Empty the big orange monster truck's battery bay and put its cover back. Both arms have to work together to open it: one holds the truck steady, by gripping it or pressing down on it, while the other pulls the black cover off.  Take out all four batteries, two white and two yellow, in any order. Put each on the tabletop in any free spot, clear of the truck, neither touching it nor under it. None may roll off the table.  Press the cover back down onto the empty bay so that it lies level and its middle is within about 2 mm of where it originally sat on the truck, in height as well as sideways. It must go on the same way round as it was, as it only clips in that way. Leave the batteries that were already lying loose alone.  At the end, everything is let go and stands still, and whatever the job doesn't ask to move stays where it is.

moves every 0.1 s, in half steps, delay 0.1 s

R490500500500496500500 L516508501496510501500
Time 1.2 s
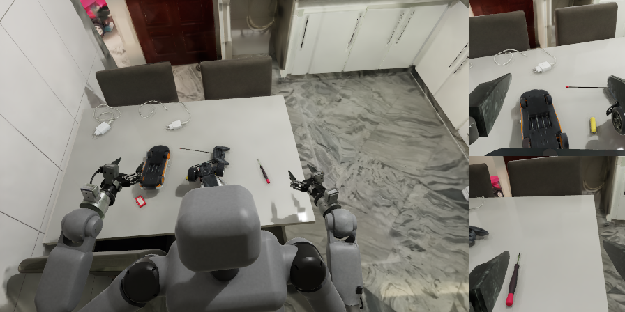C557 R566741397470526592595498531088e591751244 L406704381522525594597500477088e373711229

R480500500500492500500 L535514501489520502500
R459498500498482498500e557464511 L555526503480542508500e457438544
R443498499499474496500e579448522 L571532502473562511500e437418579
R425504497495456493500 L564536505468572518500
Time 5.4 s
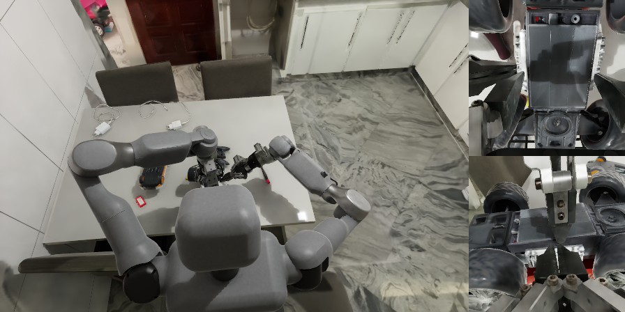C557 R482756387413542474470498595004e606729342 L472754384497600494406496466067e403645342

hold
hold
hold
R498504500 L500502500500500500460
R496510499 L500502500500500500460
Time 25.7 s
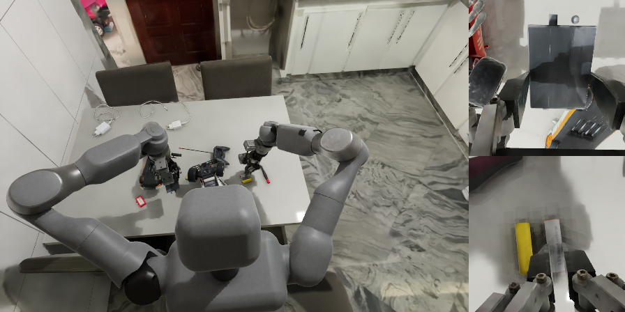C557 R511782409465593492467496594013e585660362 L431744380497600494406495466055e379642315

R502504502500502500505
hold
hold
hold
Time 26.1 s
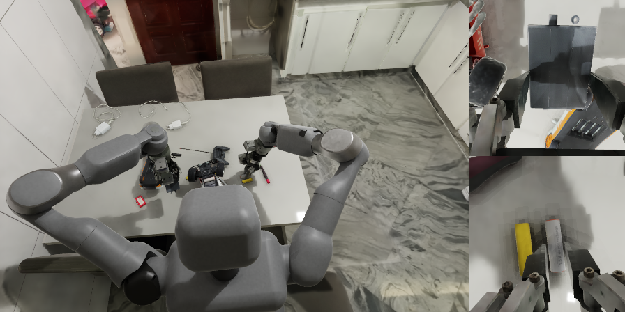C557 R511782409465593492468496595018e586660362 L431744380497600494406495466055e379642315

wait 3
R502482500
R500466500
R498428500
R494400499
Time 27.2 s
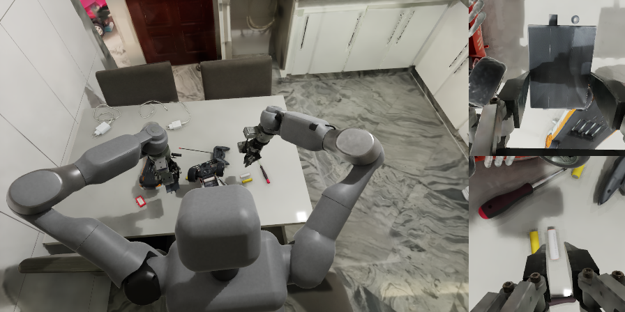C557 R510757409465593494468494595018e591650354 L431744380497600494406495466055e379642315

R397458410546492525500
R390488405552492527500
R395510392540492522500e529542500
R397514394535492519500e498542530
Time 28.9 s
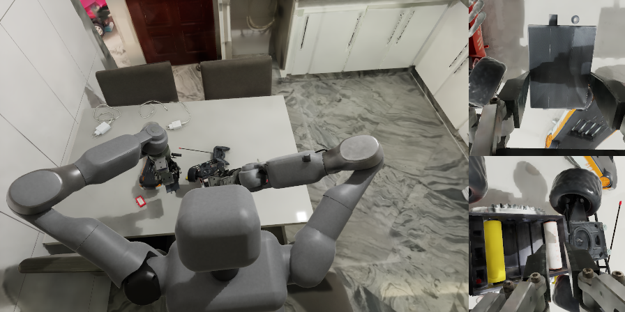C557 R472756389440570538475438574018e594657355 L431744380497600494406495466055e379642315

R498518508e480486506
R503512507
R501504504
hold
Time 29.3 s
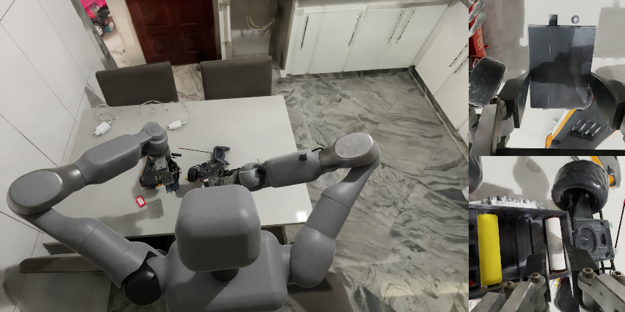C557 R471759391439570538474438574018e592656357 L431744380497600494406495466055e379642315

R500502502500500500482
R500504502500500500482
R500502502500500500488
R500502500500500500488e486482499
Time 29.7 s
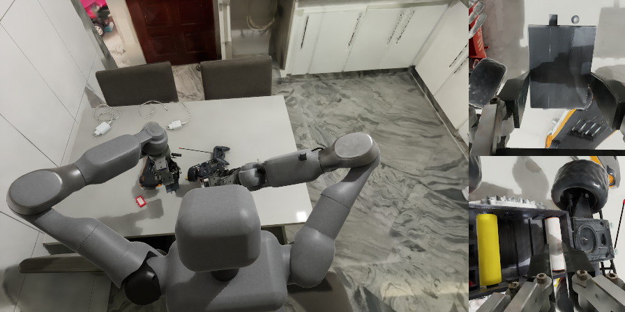C557 R471759391439570538475438574013e592656357 L431744380497600494406495466055e379642315

R500500500500500500488e484478499
R500498500
hold
R498496500
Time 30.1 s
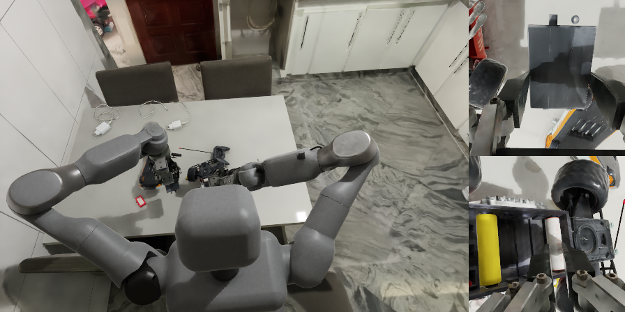C557 R471759391439570538475438574013e590653357 L431744380497600494406495466055e379642315

R498494500
R498492500
R498492500e489480496
R498492502e489478496
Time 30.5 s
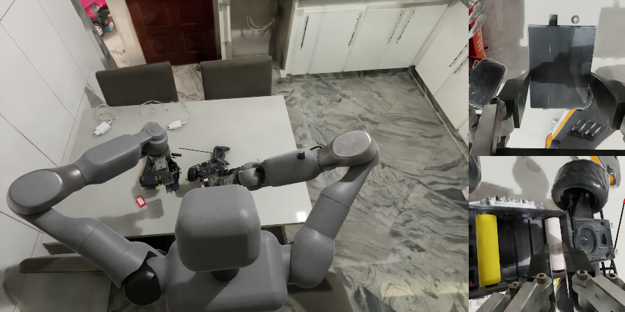C557 R471759391439570538475438574013e590652356 L431744380497600494406495466055e379642315

R498484500
R499476496
R498480498
R498490498
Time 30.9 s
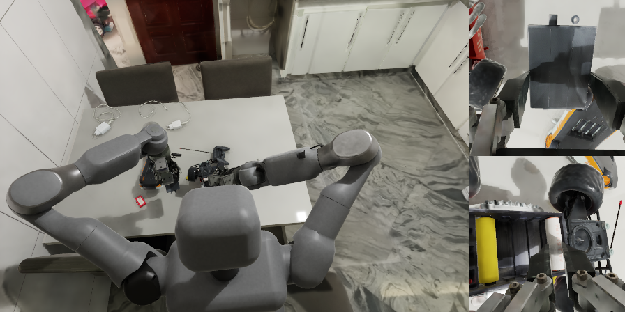C557 R471756391439570538474438574013e589649355 L431744380497600494406495466055e379642315

hold
hold
hold
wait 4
R502478500498500500490
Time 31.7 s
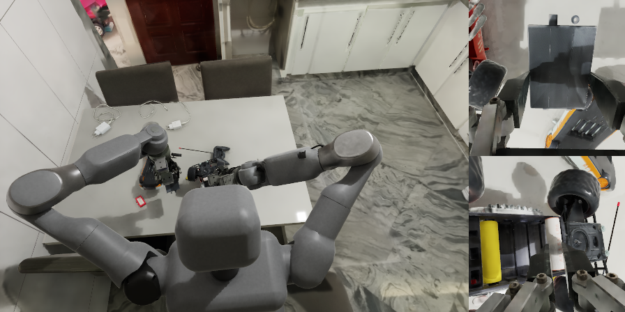C557 R471755391439570538475438574013e589649354 L431744380497600494406495466055e379642315

R502454500
R533444531489500496490
R567448554477502491490
R596462590470506488490
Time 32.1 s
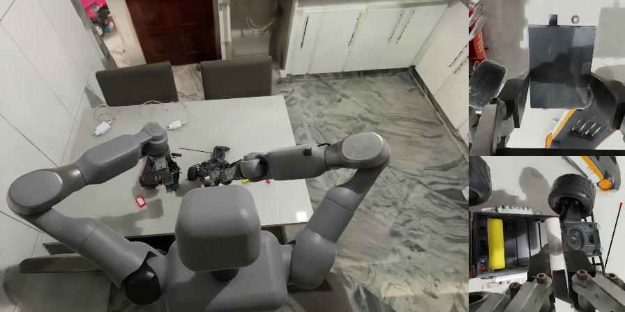C557 R475749391441575530471446579013e593645350 L431744380497600494406495466055e379642315

R606482594462506486490e522514494
R612500602460508484490e502530521
R607508599460506486490
R586550582464504487490
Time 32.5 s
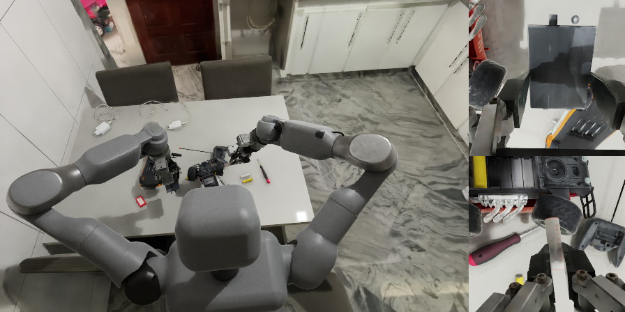C557 R496746406450586507468474591013e595647349 L431744380497600494406495466055e379642315

R570590567466506485490
R545622531476504489490e467580563
R523628519491502494490e489586547
R504610501
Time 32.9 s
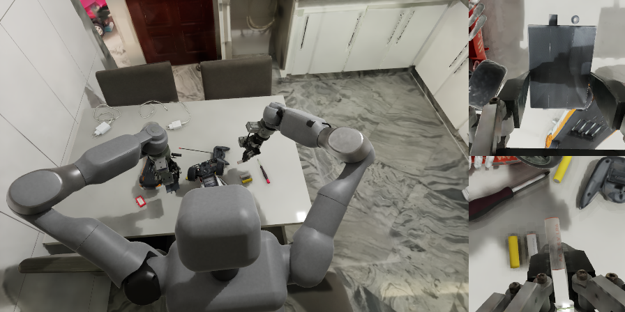C557 R508764417457590491468494595013e588657360 L431744380497600494406495466055e379642315

R500590498
R500564498
R503548496
R502526500
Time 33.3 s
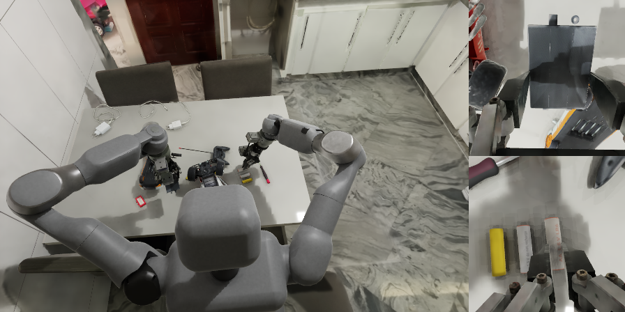C557 R509779417457590490468495595013e587666364 L431744380497600494406495466055e379642315

R502512500e504516503
R502504502500500500514e506512501
R500502500500502502505
hold
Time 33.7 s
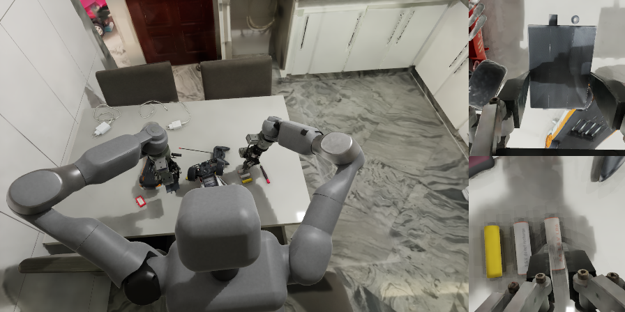C557 R509782417457590490468495595014e587669365 L431744380497600494406495466055e379642315

hold
hold
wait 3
R500484500
R500466500
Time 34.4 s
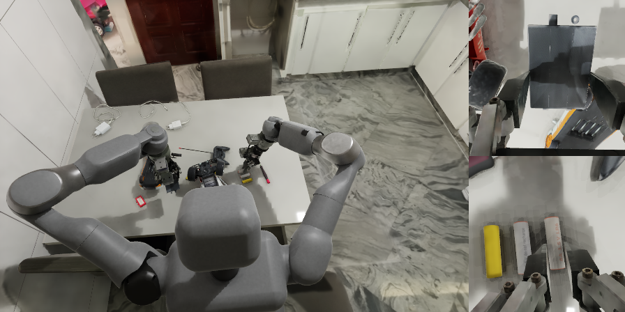C557 R509782417457590490469496595018e588669364 L431744380497600494406495466055e379642315

R496424501
R493394503
R485368501498500500500
R481358494492500498500e503464484
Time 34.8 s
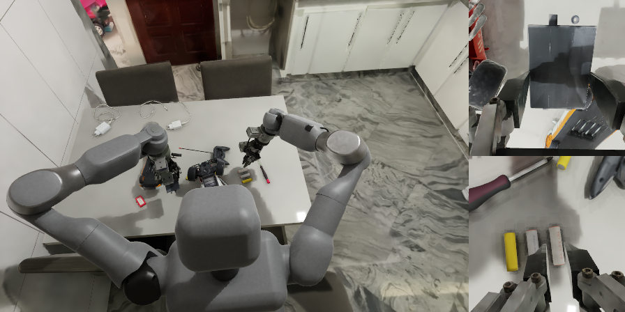C557 R509770416457590489469497595018e589664362 L431744380497600494406495466055e379642315

R447384467476498495500e466480510
R416416441462500495500
R397466421453500491500
R397498414449500488500
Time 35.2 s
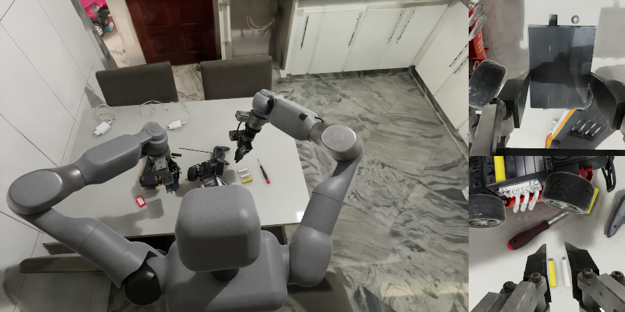C557 R497746406461587469470520593018e579658364 L431744380497600494406495466055e379642315

R401514411451500488500
R403514414457500490500
R440532431475500491500
R485554450493498486500
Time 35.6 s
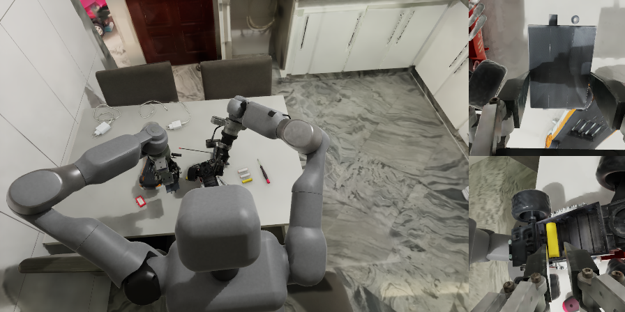C557 R476747387464573442471551581018e557658370 L431744380497600494406495466055e379642315

R499540463495500495500
R504530470e519522508
R504516489e519518506
R497502495
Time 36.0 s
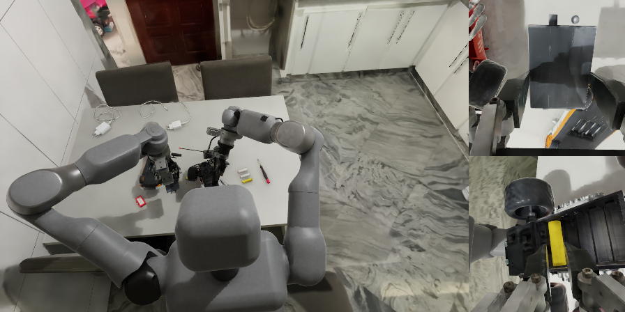C557 R476755381468573440473554580018e553659371 L431744380497600494406495466055e379642315

hold
hold
hold
R500510500
R500520500
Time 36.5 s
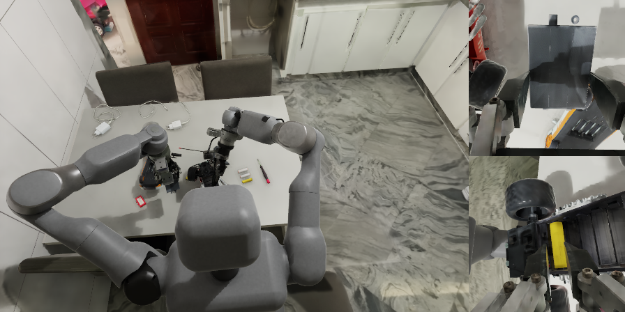C557 R475755380468573440473554580018e554660371 L431744380497600494406495466055e379642315

R503522495
R504518491
R506514491e514514503
R505510493e514514503
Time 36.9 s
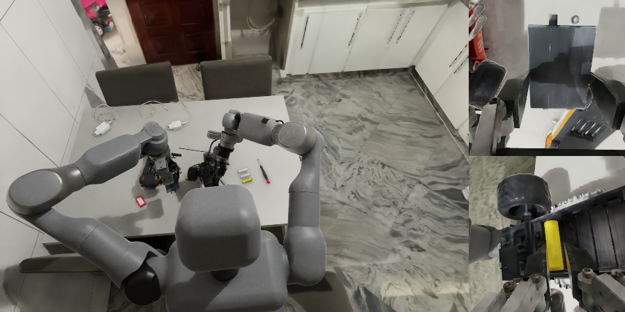C557 R476758379468573440473554580018e555661372 L431744380497600494406495466055e379642315

R499502496
hold
R500502498500500500482
R500504498500500500482
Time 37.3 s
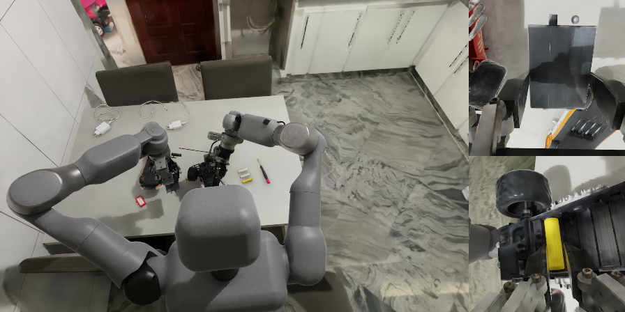C557 R476759379468573440473554580017e556663372 L431744380497600494406495466055e379642315

R500502500500500500487
R500502500500500500488
R500500500500500500488
R498498502
R498496502
R497494504
R497494504
R497494504
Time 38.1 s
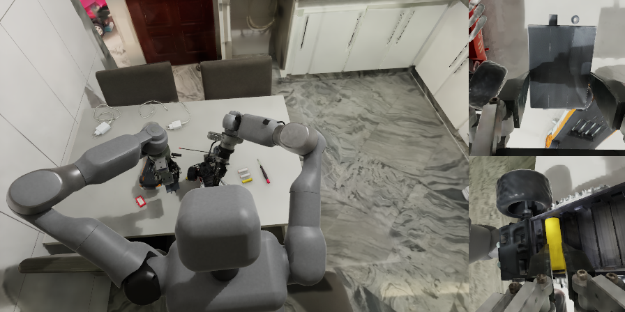C557 R476759379468573440473554580013e556663372 L431744380497600494406495466055e379642315

R497492504
R497492504
R497484505
R495476507
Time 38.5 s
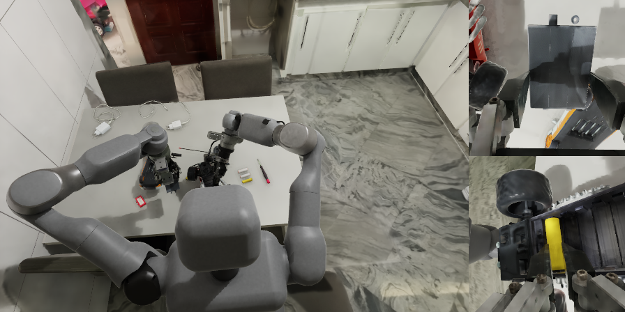C557 R475758379468573440473554580013e556663372 L431744380497600494406495466055e379642315

R495478507
R495488503
R498496502
hold
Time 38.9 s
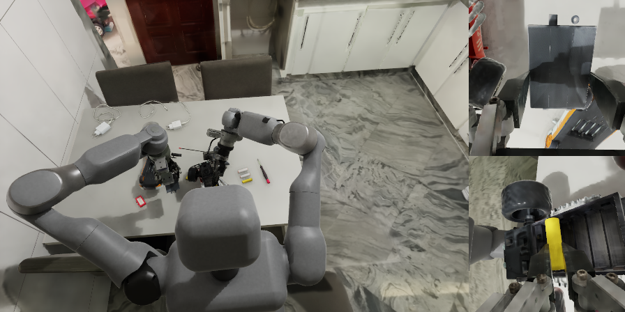C557 R475756380468573440473554580013e556662372 L431744380497600494406495466055e379642315

hold
hold
hold
hold
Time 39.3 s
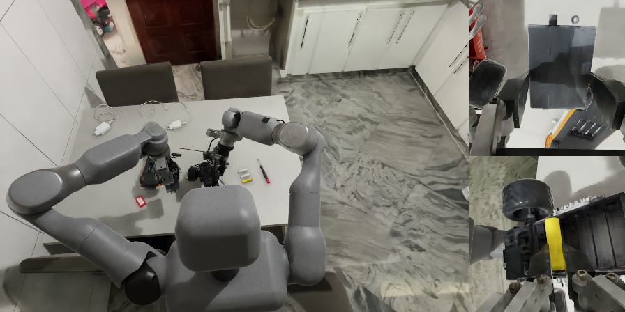C557 R475756380468573440473554580013e556661372 L431744380497600494406495466055e379642315

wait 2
R502478500
R502454500502500502490
R539446518515500507490
R578452530525500509490
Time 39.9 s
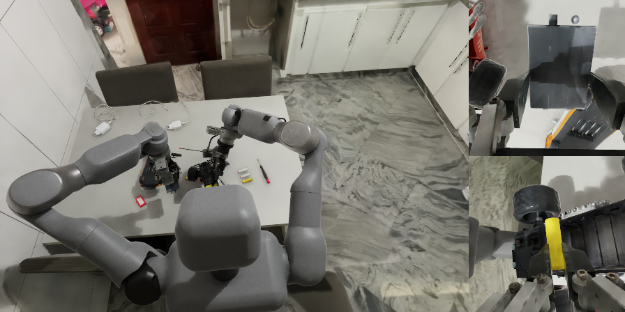C557 R476750381467574441472552581013e559658369 L431744380497600494406495466055e379642315

R608470542534502513490
R620490542540502514490
R627506539542502516490e657498425
R623516537544502517490e657520417
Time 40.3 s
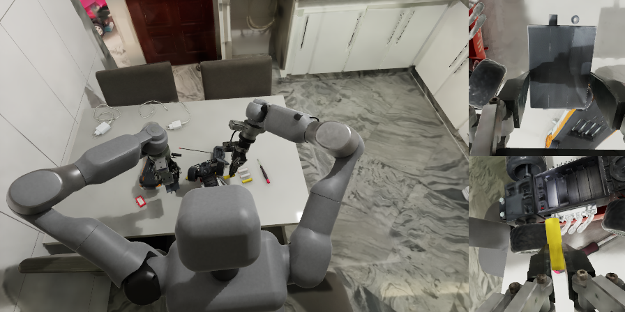C557 R497746390460584462469526591013e581650359 L431744380497600494406495466055e379642315

R591552524537502518490 L514500503
R567586513532502514490 L526500503
R539614498515500507490 L558498507
R518622489503502505490e524570511 L579498512
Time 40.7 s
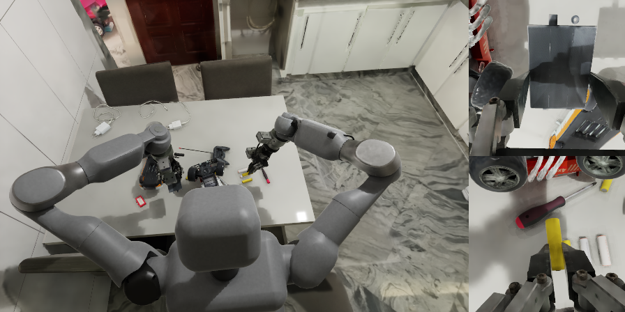C557 R515758397451586486468497595013e604657348 L435744380497600494406495466055e382641318

R508608489e510568520 L593498512500500498490
R504590489 L593500514
R501562496 L595500515
R503546496 L597500515502498500490e576482550
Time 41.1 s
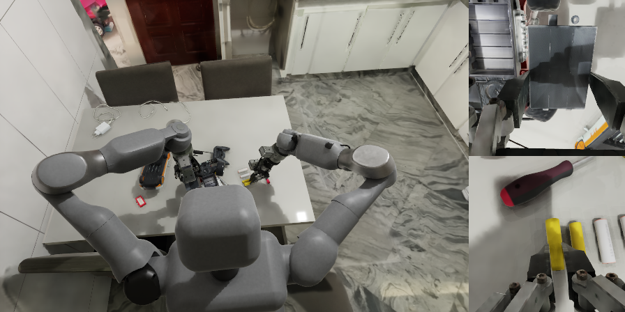C557 R516777396449585488469495595013e606667350 L454744382498600494406496465055e393637328

R503528496 L583502512
R503516496 L569506512
R500508498500498498514 L543512509
R502504500500498498505 L526514505
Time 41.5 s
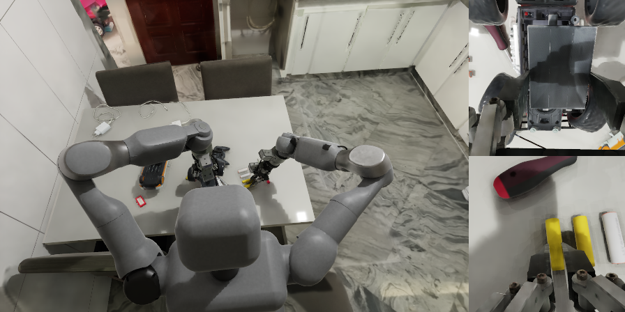C557 R516782396450585487469496595013e605669352 L469745384498600495407496465055e405635335

R502504498e504510499 L509510504
R502504498e507510497 L504504503
hold
hold
